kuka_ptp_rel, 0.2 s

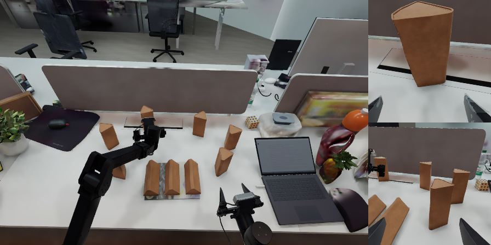R joints 3 1 1 2 -9 -2, 242 -265 184, 98 20 1, 20 -98 3, 88. L joints -27 135 100 10 -38 -14, 615 121 99, 89 24 -38, 24 -97 -4, 87. Camera -72 -56 878, 69 -2 -72, 1 -100 3

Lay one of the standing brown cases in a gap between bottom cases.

L: PTP_REL {A1 0.01, A2 2.01, A3 2.18, A4 0.31, A5 -0.57, A6 -0.04}
